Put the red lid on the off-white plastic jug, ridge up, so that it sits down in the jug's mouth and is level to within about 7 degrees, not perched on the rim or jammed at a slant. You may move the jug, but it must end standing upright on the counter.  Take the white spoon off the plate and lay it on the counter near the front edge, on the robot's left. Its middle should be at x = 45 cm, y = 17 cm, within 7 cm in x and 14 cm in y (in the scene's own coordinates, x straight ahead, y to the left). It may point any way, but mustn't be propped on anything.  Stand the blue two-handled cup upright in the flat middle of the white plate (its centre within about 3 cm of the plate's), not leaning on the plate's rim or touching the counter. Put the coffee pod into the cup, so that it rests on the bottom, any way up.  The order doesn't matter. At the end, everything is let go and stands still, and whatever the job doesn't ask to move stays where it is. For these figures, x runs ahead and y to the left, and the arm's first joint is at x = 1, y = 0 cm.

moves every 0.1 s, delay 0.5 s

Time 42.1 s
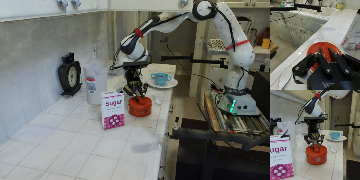C524 R506614475529545415405500467027e583512537

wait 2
R500487500
R500474501500501499490
R497453510500509499490
R496435520501516500490
R496424534501526500490
R499421545502532499490
R499425551503537499490
R498431554504540499490
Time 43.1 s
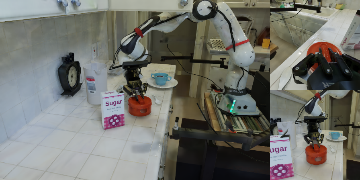C524 R505612475528544415405500469027e584510537

R495435553504541499490
R493437552503540499490
R488442549503539499490
R483445547502537499490
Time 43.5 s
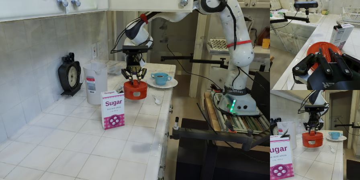C524 R499591483507542410400500492027e596500537

R482458538501531499490
R481468530500525499490
R483481521500518499490
R484490513500513499490
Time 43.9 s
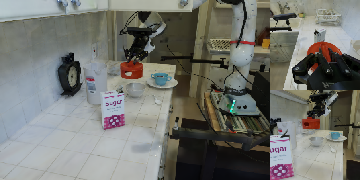C524 R492571500471544415405500532027e615488532

R489495506500508499490
R493496501500505500490
R495496500
R496495499
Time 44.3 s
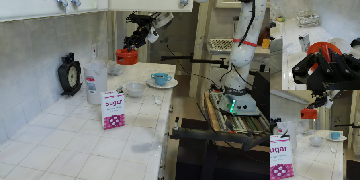C524 R485558512447545428420500559027e626485526

R497496499
R497496499
R498496499
R499496499
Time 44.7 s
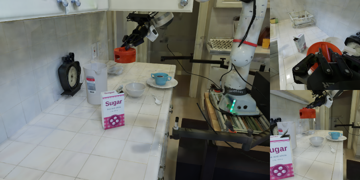C524 R482557514442545432424500565027e627484526

R500496500
R500496501
R500497501
R500498501
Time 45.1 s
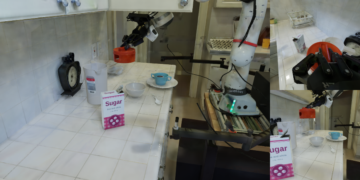C524 R482557514441545433425500566027e627484526

hold
hold
hold
hold
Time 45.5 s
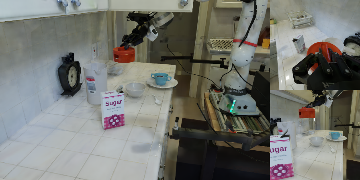C524 R482557514441545433425500567027e627484526

hold
hold
R491502497
R481503495500501500490
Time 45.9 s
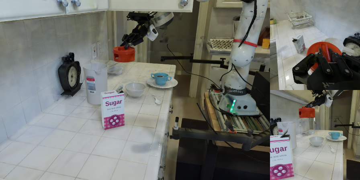C524 R482556514440545434426500567027e627484525

R468504492500502499490
R457507490500503499490
R450509489499503499490
R447511488499503500490
R446511489
R446511490500502500490
R446510490
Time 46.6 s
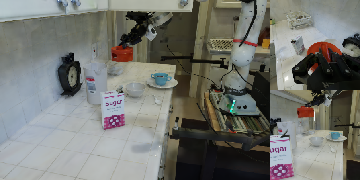C524 R478555513439545435427500568027e625485526

R446509490
R452509492
R456508493
R464508496
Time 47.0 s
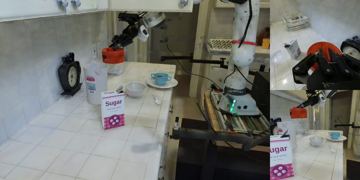C524 R466557509437545437429500570027e615488528

R470507497
R479506499
R486506500
R491505501
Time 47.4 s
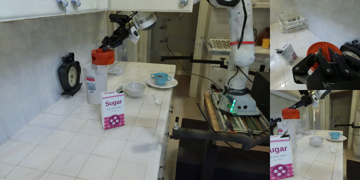C524 R453558505436545437430501571027e605493530

R493505502
R494506501
R495506501
R495506501
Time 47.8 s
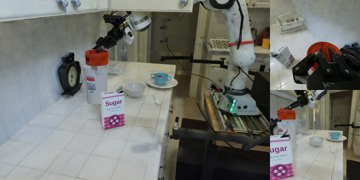C524 R446558504436544437430501571027e600496531

R497504501
R498502501
hold
hold
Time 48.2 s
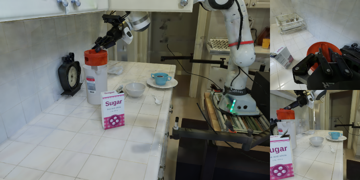C524 R445558504436545437430500571027e598497531

R501498501
R502499500
R502500500
R502500499
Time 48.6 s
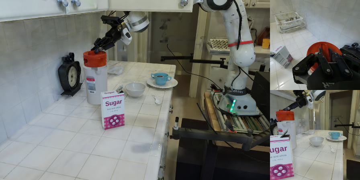C524 R444560504437546437429500571027e597498532

R502500499
R502500499
R502500500
hold
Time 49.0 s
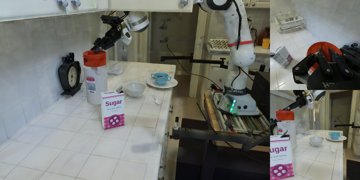C524 R444560504437545437430500571027e597498532

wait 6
R501503500
R501506500
R501507500
R500509500
R499511500
R499510500
R498511500
R497512500
R496511500
R496511501
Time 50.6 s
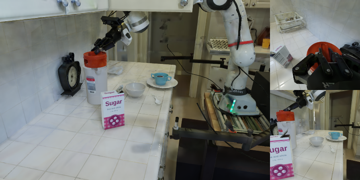C524 R444561504437546437429501571027e597498532

R496511501
R496510500
R496511500
R496511500499501503490
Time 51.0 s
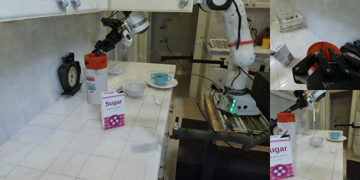C524 R445564504438547437429502571027e597498532

R495511500499502503490
R496511500500502503490
R496512500
R496510499
